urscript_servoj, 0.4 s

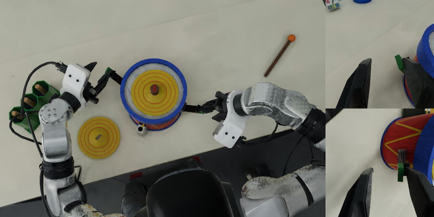R joints -39 -90 29 -29 11 -17 60, 221 -119 136, 15 50 -85, 54 68 50, 36. L joints -40 37 1 -3 -23 48 -43, 383 109 148, 63 -68 -38, -73 -68 2, 36. Camera 86 30 932, 21 -5 -98, -24 -97 0
servoj([-0.6845, -1.5626, 0.5093, -0.5021, 0.1838, -0.3007, 1.0536]) # right
rq_move(142) # right
servoj([-0.7016, 0.6516, 0.0111, -0.0538, -0.4063, 0.8388, -0.7590]) # left
rq_move(142) # left

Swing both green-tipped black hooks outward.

servoj([-0.6706, -1.5727, 0.5112, -0.5024, 0.1720, -0.3210, 1.0474]) # right
servoj([-0.7108, 0.6593, -0.0018, 0.0302, -0.3792, 0.7587, -0.7882]) # left
